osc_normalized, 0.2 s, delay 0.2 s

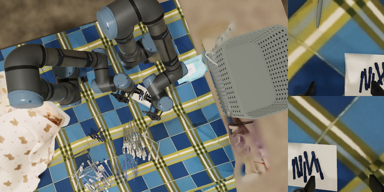R 201 69 38, 10 11 -99, -67 -72 -15, 88. L 309 171 37, -10 -11 -99, -65 -75 15, 88. Camera 333 95 1493, -5 2 -100, 29 96 0

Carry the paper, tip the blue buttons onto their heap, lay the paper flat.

[0.000, 0.000, 0.000, 0.000, 0.000, 0.000, -0.09, -0.005, -0.002, -0.005, -0.002, 0.005, -0.002, -0.08]
